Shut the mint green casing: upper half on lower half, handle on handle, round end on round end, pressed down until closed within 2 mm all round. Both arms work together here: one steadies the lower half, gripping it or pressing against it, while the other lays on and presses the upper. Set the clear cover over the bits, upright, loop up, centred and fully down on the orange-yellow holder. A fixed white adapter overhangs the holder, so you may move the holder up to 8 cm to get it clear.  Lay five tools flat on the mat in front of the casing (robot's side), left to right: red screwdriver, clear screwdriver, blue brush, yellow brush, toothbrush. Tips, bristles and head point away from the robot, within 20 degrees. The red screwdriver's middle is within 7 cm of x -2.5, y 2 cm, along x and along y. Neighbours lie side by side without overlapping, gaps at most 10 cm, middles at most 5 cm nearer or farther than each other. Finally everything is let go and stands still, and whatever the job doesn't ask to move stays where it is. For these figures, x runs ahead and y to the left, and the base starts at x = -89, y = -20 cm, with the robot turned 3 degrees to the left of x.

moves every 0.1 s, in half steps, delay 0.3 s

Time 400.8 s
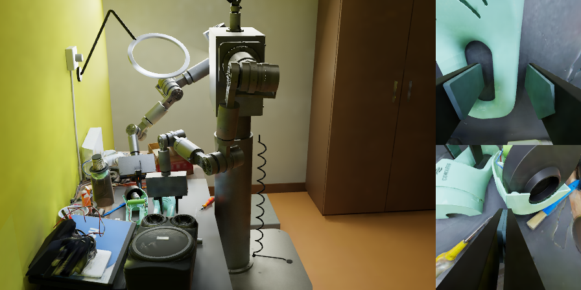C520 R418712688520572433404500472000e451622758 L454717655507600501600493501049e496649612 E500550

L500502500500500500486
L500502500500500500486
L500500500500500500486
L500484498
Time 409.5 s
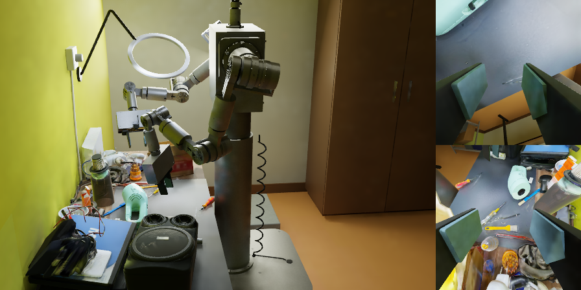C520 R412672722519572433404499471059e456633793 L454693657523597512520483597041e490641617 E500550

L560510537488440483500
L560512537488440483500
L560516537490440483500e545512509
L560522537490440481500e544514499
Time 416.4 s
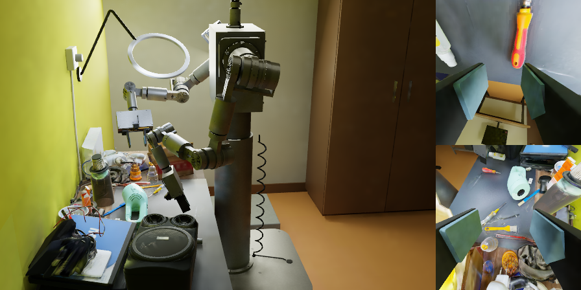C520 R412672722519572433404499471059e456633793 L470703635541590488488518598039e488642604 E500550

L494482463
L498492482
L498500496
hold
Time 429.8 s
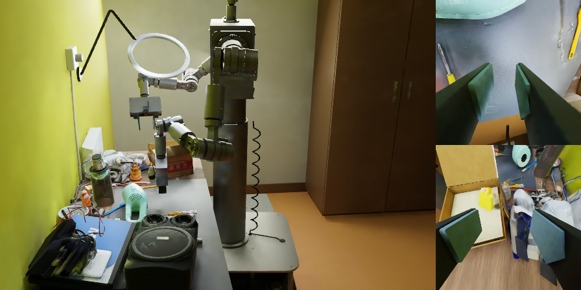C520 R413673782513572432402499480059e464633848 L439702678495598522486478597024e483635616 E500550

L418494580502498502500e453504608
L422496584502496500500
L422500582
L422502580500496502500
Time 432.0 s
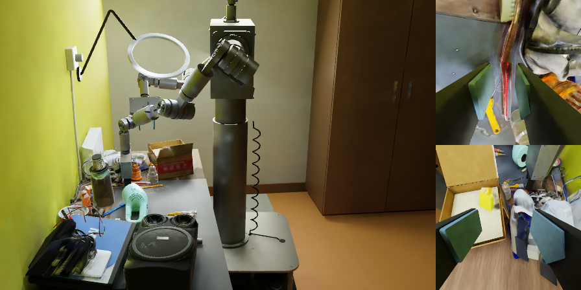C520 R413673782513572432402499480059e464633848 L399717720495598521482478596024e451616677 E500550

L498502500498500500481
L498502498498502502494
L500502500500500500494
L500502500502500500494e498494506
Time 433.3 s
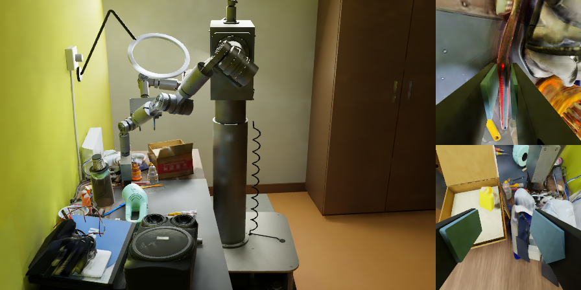C520 R414673782513572432402499480059e464634848 L399715722495597522482477596013e450615677 E500550

L526470474496500500490
L544476466
L568486454496500498490
L584490444494500498490
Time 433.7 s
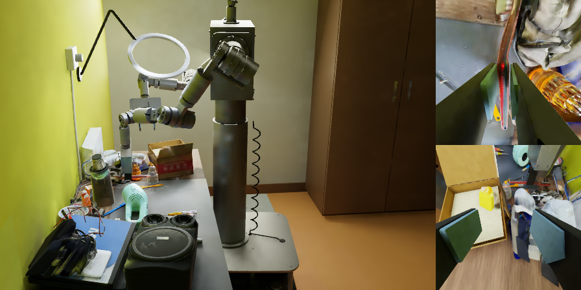C520 R414673782513572432402499480059e464634848 L402707719495598521482479596013e454625664 E500550

L590494442494500498490e574560450
L592498444494500498490e584558464
L598502450494500496490
L598502448492500498490
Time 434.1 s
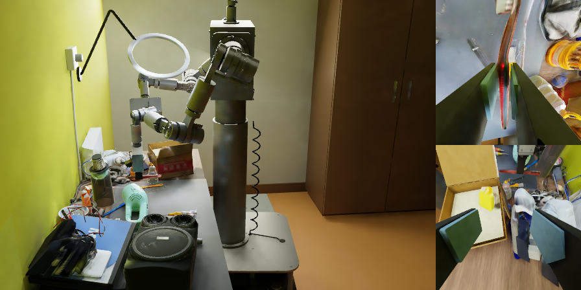C520 R414673782513572432402499480059e464634848 L419705707496599516482484597013e465635650 E500550

L598504454490500500490e588538480
L600508460488500498490e596536498
L590514474490500498490
L574518482490502500490
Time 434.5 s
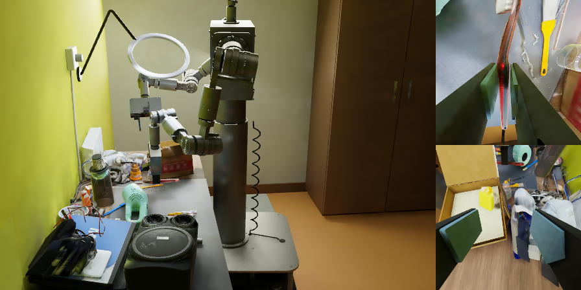C520 R414673782513572432402499480059e464634848 L439705695496600509482491598013e481645643 E500550

L546526488492502498490e558514518
L522532494e550512528
L512536500
L504536500
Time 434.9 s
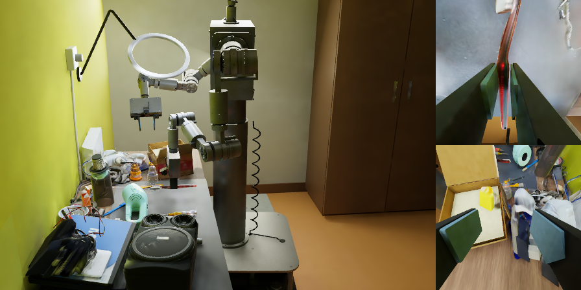C520 R414673782513572432402499480059e464634848 L455709691497600501483498599013e495649643 E500550

L500526498
L502518498e522502520
L500508500498500500514e522502522
L502502502500498500512
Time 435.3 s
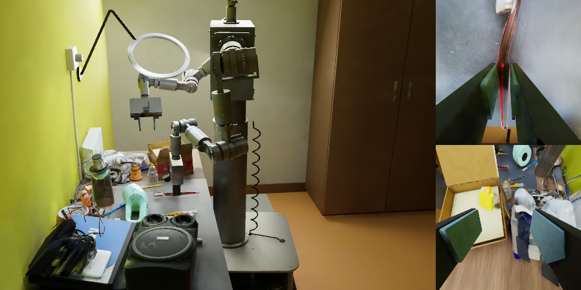C520 R414673782513572432402499480059e464634848 L456716691498600502482498598013e501651646 E500550

L500500500500500500505
hold
hold
hold
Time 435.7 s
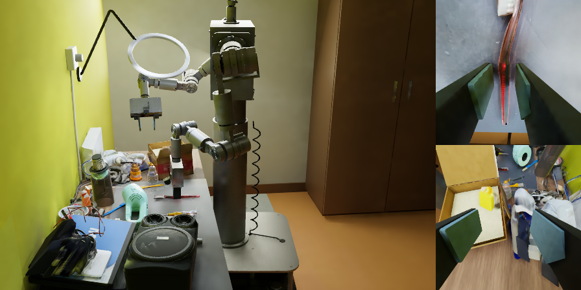C520 R414673782513572432402499480059e464634848 L456718691498600501483499599025e503651648 E500550

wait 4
L500482500
L500464500
L496458502
L494458504e506500524
L476470506504496502517e496498528
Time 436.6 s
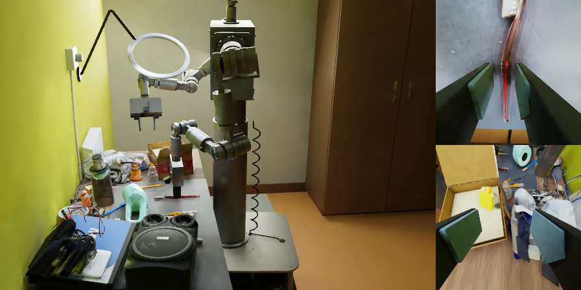C520 R414673782513572432402499480059e464634848 L456714690498600500483500598025e503651649 E500550

L460480510506494502517
L434486514504494502506
L414492522506492502500
L408492534504492504500
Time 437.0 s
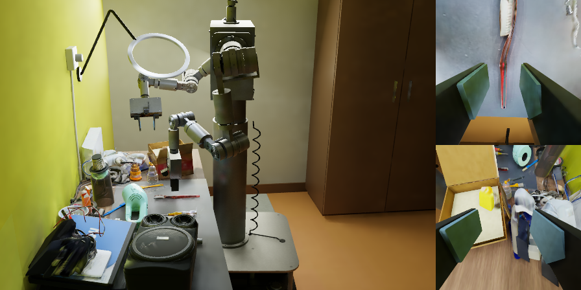C520 R414673782513572432402499480059e464634848 L451707691497600502480498598041e500651653 E500550

L410492546500494506500
L418490562496496508500
L424490570494496510500e424460550
L436494568494496508500e430458542
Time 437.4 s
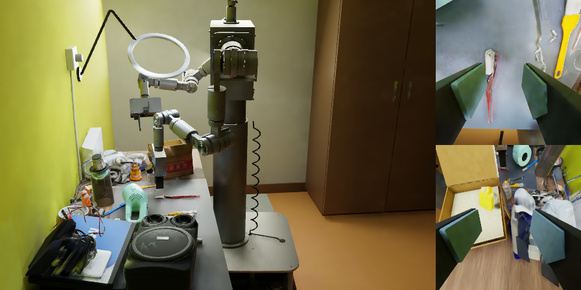C520 R414673782513572432402499480059e464634848 L433706698494600504476495597041e487647660 E500550

L442498558492498508500
L458504542494498508500
L474506528496498506500
L488504512e480484506
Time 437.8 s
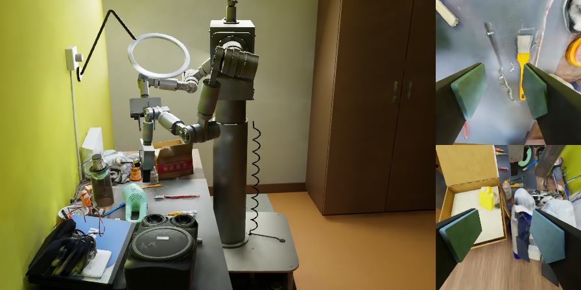C520 R414673782513572432402499480059e464634848 L418706712488599499473498596041e474640669 E500550

Le486492494
hold
hold
hold
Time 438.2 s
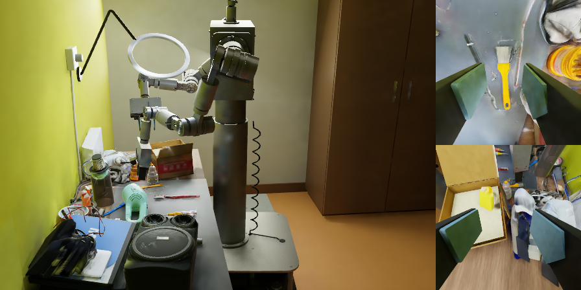C520 R414673782513572432402499480059e464634848 L415707716485599497472498596041e469636674 E500550

L500514498500498500500
L500528498500494500500
L502534498
L500538496
L498530496
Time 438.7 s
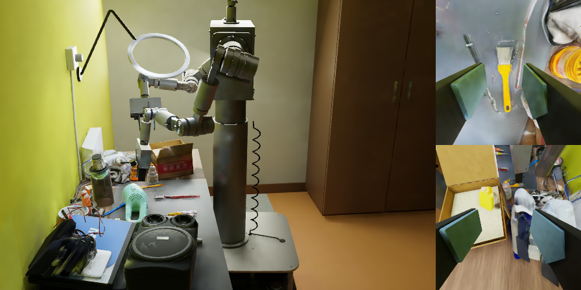C520 R414673782513572432402499480059e464634848 L414710716485599497470499595041e469636674 E500550

L498522498
L498518500e488492498
L498514498e488492496
L498504498500498500472
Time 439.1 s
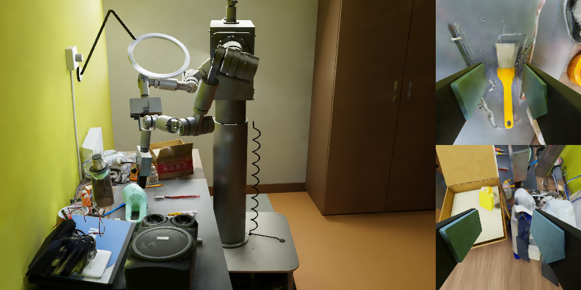C520 R414673782513572432402499480059e464634848 L415718715486599497470499595041e469635674 E500550

L500500500500498500472
L500500500500500500486
L500498500500500500491
L500498500500500500491
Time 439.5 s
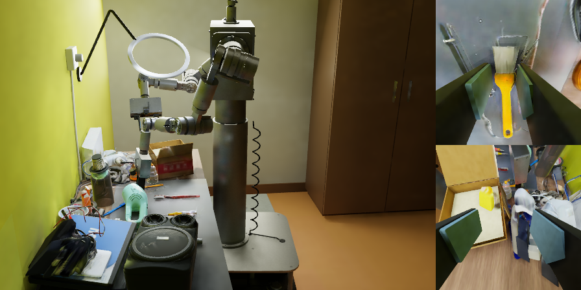C520 R414673782513572432402499480059e464634848 L413719715485599496469499595023e468634674 E500550

L500500500500500500491
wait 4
L502480500
L502462500
L504458500
L510458498
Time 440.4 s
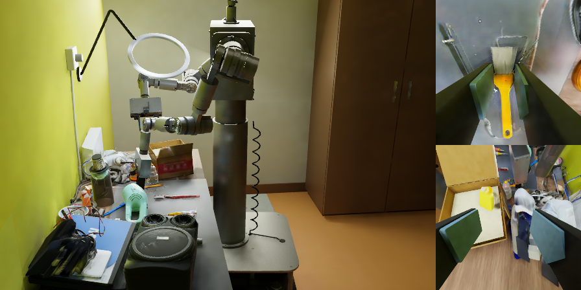C520 R414673782513572432402499480059e464634848 L414717715485599496469499595023e468635674 E500550

L522468478500504500490
L532476460502508498490
L550486436502510498490
L560490420502510500490
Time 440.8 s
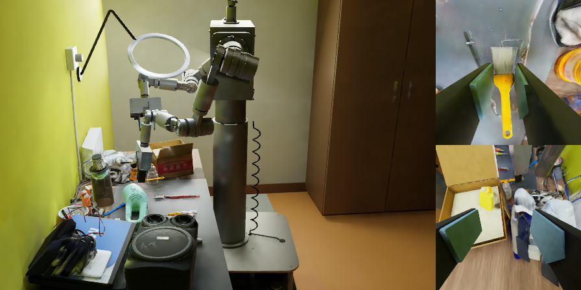C520 R414673782513572432402499480059e464634848 L416709713485599497469498595023e471638668 E500550

L568496414502510498490
L570498414500510498490e580532430
L574502418498512500490e590528440
L580506422498512500490
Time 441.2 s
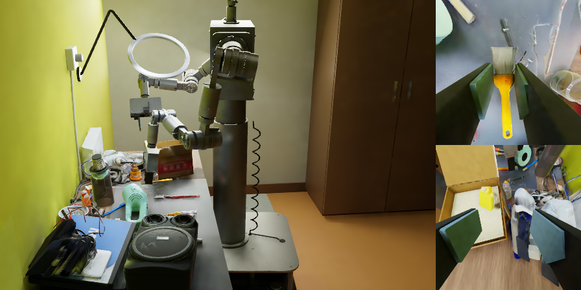C520 R414673782513572432402499481059e464634848 L428706698486599500477497597023e481645653 E500550

L568512432498510500490
L556516444498510500490
L536524466498506500490e556504480
L520530484498504500490e546506504
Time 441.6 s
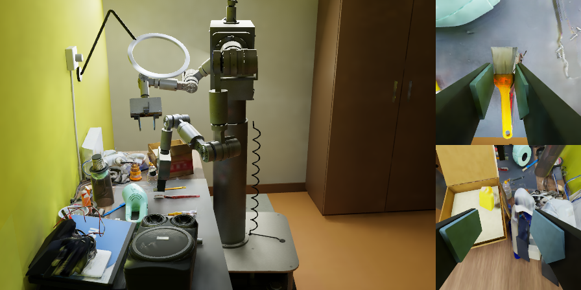C520 R414673782513572432402499481059e464634848 L444707681486599500485498599023e496649640 E500550

L512534496
L504538498
L500528498
L502518498
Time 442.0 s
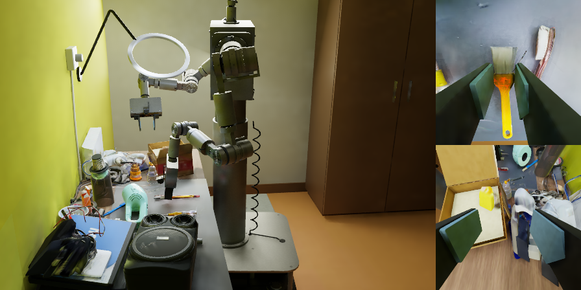C520 R414673782513572432402499481059e464634848 L449713677485599500489499599023e505650635 E500550

L502508500500500500519e510502508
L500500500500500500519e510502508
L500498500502500500509
hold
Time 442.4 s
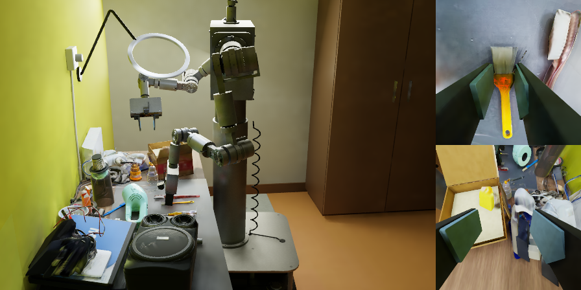C520 R414673782513572432402499481059e464634848 L449718676485599499489499599032e506650635 E500550

hold
hold
hold
hold
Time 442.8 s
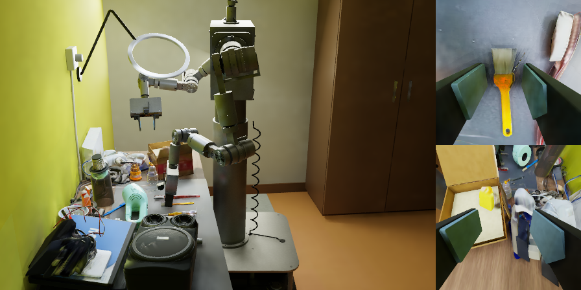C520 R414673782513572432402499481059e464634848 L449718676485599500489499599041e507650636 E500550

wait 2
L502482500
L500462500
L492448500500508500486
L488438498502518500486
L468438490504538504494
L454442484504554506500e452480456
L442448476504560504500e442470448
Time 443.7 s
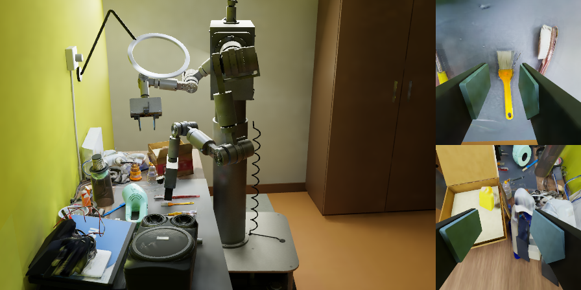C520 R414673782513572432402499481059e464634848 L448708676485599501496498600029e503649633 E500550

L436454476506562504500
L430460470504560506500
L428468470504560506500
L426476470504562506500
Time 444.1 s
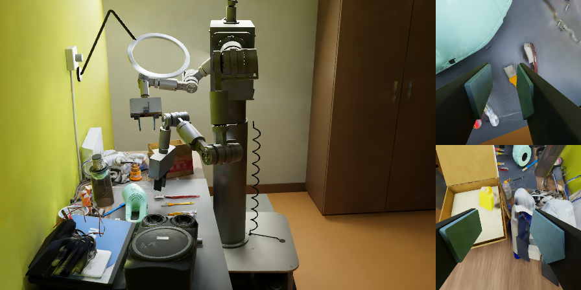C520 R414673782513572432402499480059e464634848 L437697673486598512542495591028e492642623 E500550

L424482470502560504500
L424490474504560504500
L424494476506560506500
L428504480504560504500
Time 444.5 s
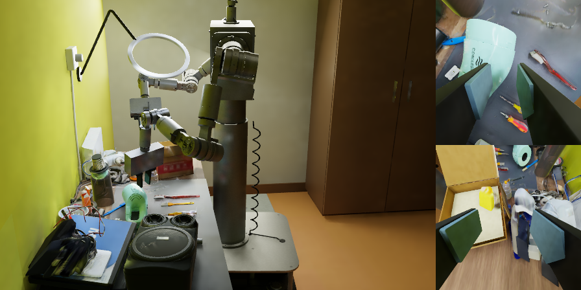C520 R414673782513572432402499480059e464634848 L423692667492597521580494560028e477630612 E500550

L428514482504560504500
L434524488506560504500
L440532492506560504500
L454538500504552504500
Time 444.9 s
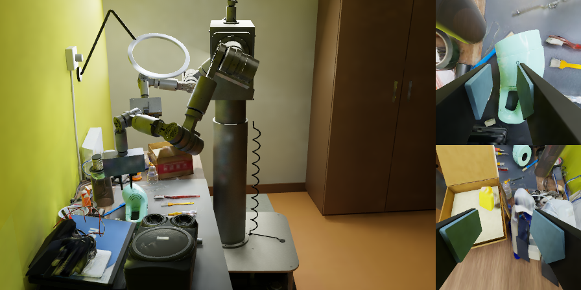C520 R414673782513572432402499480059e464634848 L408694662501596527599495514028e463620613 E500550

L466542504504546504500
L478534504504534502500
L486522506502520500500
L494508506500510500500
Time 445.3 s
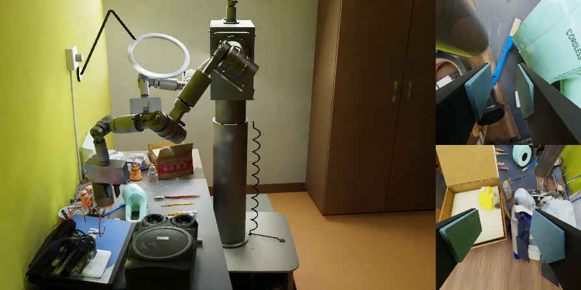C520 R414673782513572432402499480059e464634848 L398704660511596527596497471028e450614626 E500550

L498496504e500500502
hold
hold
hold
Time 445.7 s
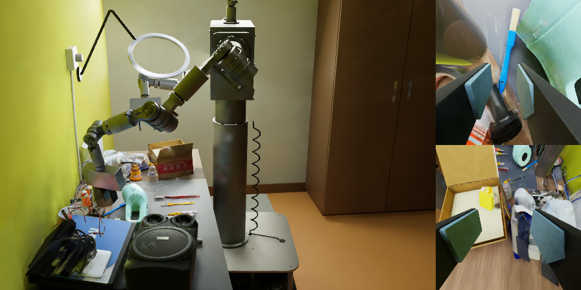C520 R414673782513572432402499481059e464634848 L396706662513595528592498462028e444610636 E500550

hold
L500520504
L500538508500502500500
L504540514
R498504500 L502548508e506554496
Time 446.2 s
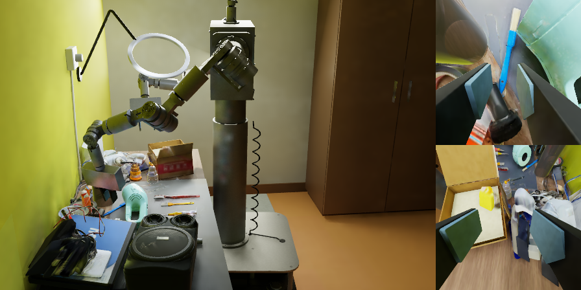C520 R414673782513572432402499480059e464635848 L397709661514595527593498462028e444612637 E500550

L502538504e500530510
R500494500 L502530504
R502486500 L500512504
R500490500 L500506502
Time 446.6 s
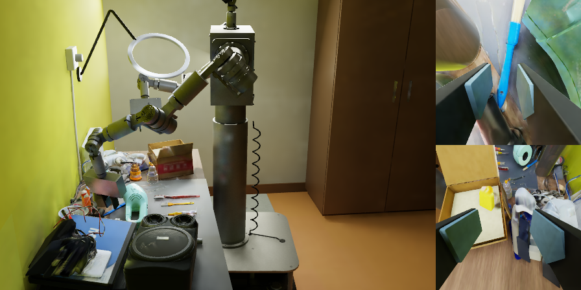C520 R414675782513572432402499480059e462639848 L398717662514595527592497462028e442615642 E500550

R500488500
R500490500
R500494500
hold
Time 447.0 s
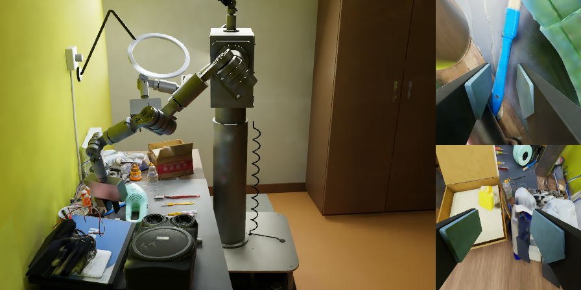C520 R414674782513572432402499480059e462641848 L397718663514595527592497461028e442617643 E500550

hold
hold
hold
L500502500
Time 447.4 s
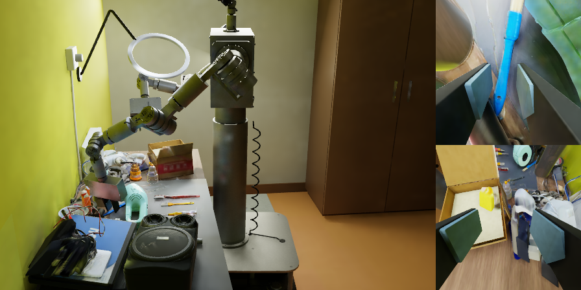C520 R414673782513572432402499480059e462641848 L397718663514595527592498461028e442617643 E500550

L500504500
L500504498
L500504498
L500506502
L498506500
L500500500
R500504500
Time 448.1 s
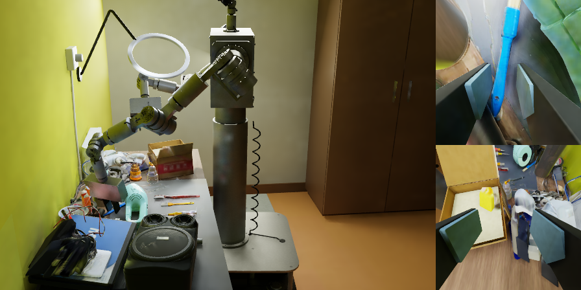C520 R414673782513572432402499480059e461641848 L397719663514595527592497462028e442617644 E500550

hold
hold
hold
hold
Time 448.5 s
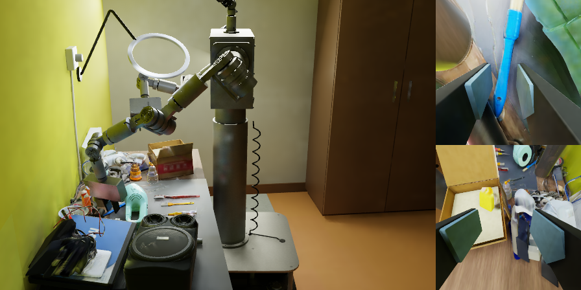C520 R414673782513572432402499480059e461642848 L397718663514595527592497461028e441617644 E500550

L500502500500500500472
L500502500500500500472
L500502500500500500487
L500502500500500500488
L500502500500500500488
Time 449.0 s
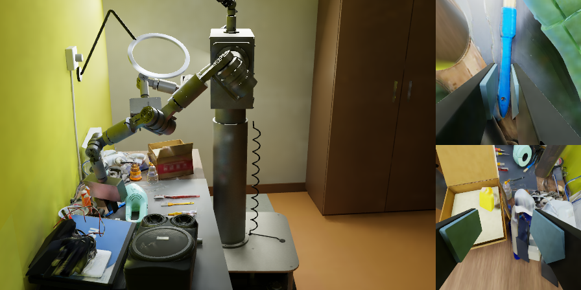C520 R414673782513572432402499480059e461641848 L397719663514595527592497461013e441617644 E500550

L502496500
L502492500
L502486500
L502484500
L502488500e522526454
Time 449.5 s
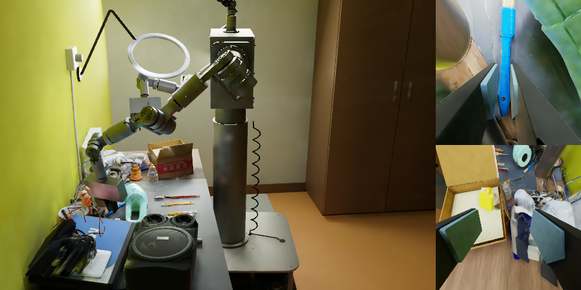C520 R413673782513572432402499480059e461641848 L397718663514595527592497462012e442617643 E500550

Le522528460
R500504500 Le510512474
Le506506482
Le506508482
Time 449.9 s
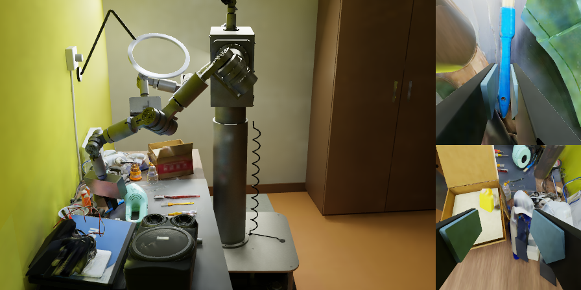C520 R413672782513572432402499480059e461640848 L398716663515595527592497461012e443617641 E500550

Le506506482
R500504500
hold
hold
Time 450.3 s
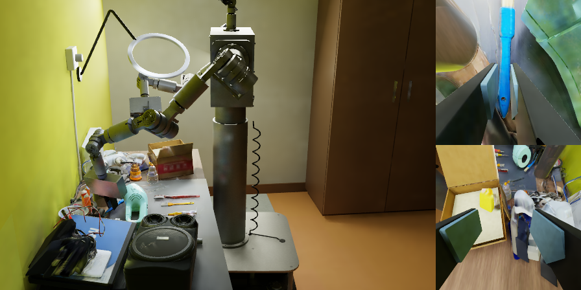C520 R414673782513572432402499480059e462640848 L397716663514595527592498462012e444618639 E500550

hold
hold
hold
hold
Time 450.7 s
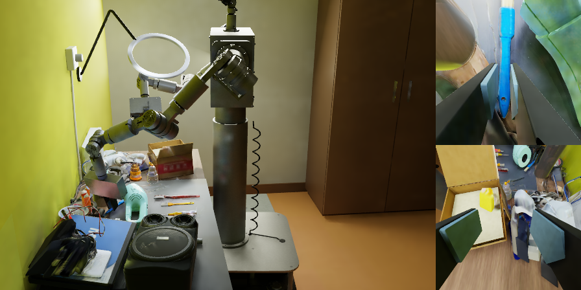C520 R414673782513572432402499480059e462640848 L397716663514595527592498461012e444619638 E500550

hold
L498482498500490500490
L496464494500482500490
L502444486500470502490
L504428484502458502490
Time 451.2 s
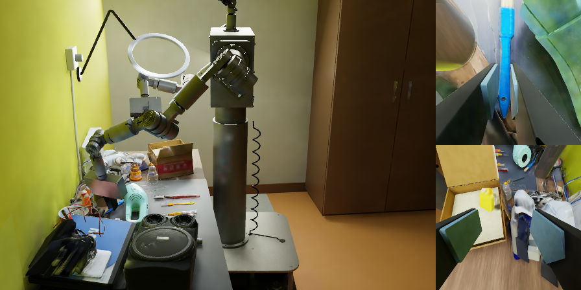C520 R414673782513572432402499480059e462640848 L397714664513595528593498465012e446619634 E500550

L522432482504452502490
L536436488504444500490
L560450494504442500490
L576460500504440502490e596538438
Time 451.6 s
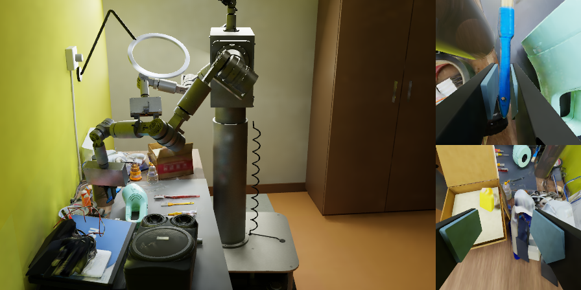C520 R414673782513572432402499480059e462640848 L398699662502594533600499495012e456623617 E500550

L596478506502438500490e602548458
L604490510502438498490
L614504514504440498490
L606518516504444492490
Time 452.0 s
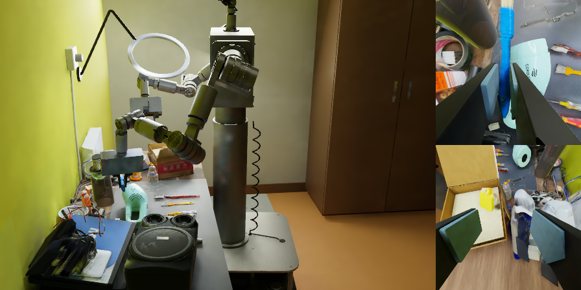C520 R414673782513572432402499480059e462640848 L413689663485593532590500543012e472625601 E500550

L586514500500462494490e492398452
R500494500 L554502500498484498490e512452486
L558516504500472494490
R500506500 L550506506500470500490
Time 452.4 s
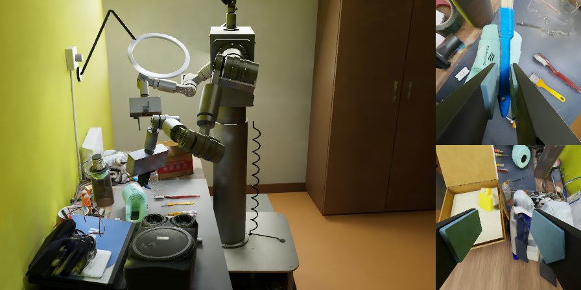C520 R413672782513572431402498480059e462638848 L430690664474593526568498574012e481620592 E500550

R502512500 L574510510500466500490
R500514502 L552502508500472500490
R502514502 L568514508500466496490
R500518500 L582530506498442498490
